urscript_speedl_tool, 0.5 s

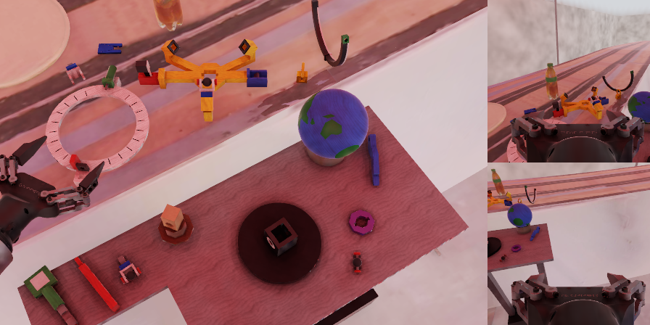R 640 684 81, -25 58 78, 96 1 30, 102. L -254 678 373, 41 26 87, 91 0 -42, 102. Camera 882, 0 89 46, 100 0 0

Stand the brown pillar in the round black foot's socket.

speedl(in_tool([0.016, -0.126, 0.090, 0.28, 0.23, 0.63]), a=5) # right
rq_move(50) # right
speedl(in_tool([0.025, -0.075, -0.105, 0.00, 0.00, 0.00]), a=5) # left
rq_move(104) # left
